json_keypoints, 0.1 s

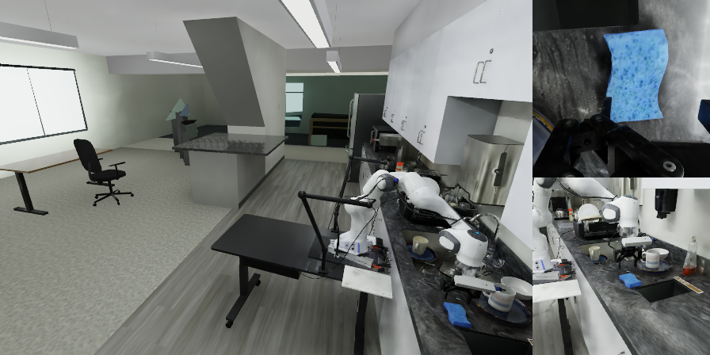R 443 -508 222, -2 1 -100, -100 0 2, 84. Camera -16 -1718 1137, -34 88 -32, 93 36 0
{"arm": {"points": [445.1, -508.6, 341.7, 495.0, -507.5, 220.8, 390.6, -508.0, 222.8]}}

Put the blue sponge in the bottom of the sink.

{"arm": {"points": [456.4, -514.6, 342.8, 508.5, -510.1, 222.8, 404.1, -516.9, 222.8]}}
